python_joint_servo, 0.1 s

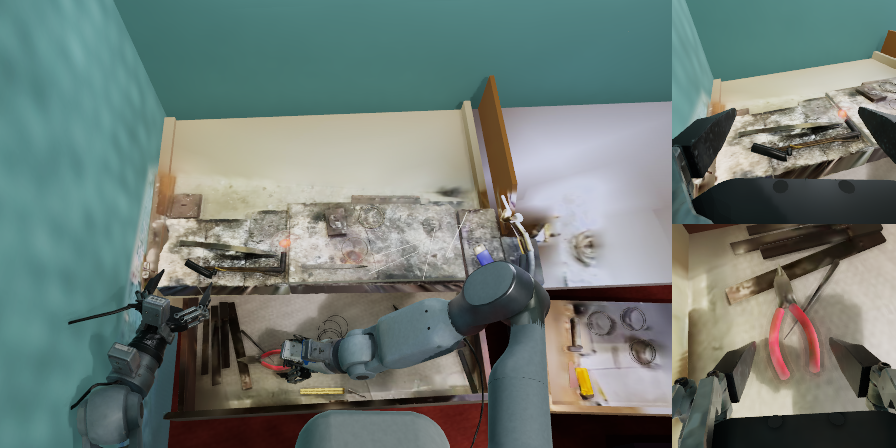R joints -162 -82 74 95 79 -4 14, 336 183 -178, 13 65 -75, 99 -10 8, 68. L joints 99 -63 -74 -134 -39 35 25, 423 339 164, 94 -24 -26, -25 -97 -1, 101. Camera 29 27 1190, 45 2 -89, 1 -100 -1
right.servo_j([-2.821, -1.429, 1.296, 1.661, 1.373, -0.067, 0.240])
right.gripper.move(0.068)
left.servo_j([1.726, -1.099, -1.291, -2.345, -0.685, 0.609, 0.442])
left.gripper.move(0.101)

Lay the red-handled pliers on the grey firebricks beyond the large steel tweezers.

right.servo_j([-2.829, -1.432, 1.295, 1.651, 1.370, -0.064, 0.239])
